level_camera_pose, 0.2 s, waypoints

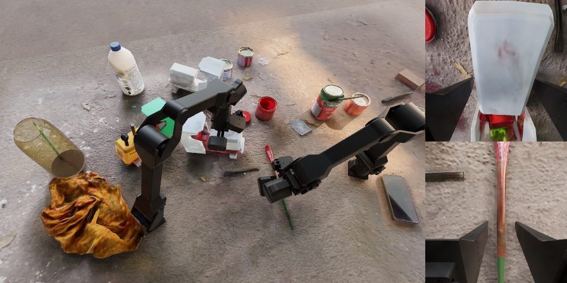R 239 770 282, -4 95 30, 99 -1 14, 39. L 24 711 449, 1 100 1, -14 1 -99, 86. Camera 784, 0 86 52, 100 0 0
R560692321496595530599499514039 L506678362501600501486501401086

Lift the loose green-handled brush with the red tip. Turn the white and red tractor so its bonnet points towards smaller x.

R560692321496595530599499514037 L506678362501600501486501401084
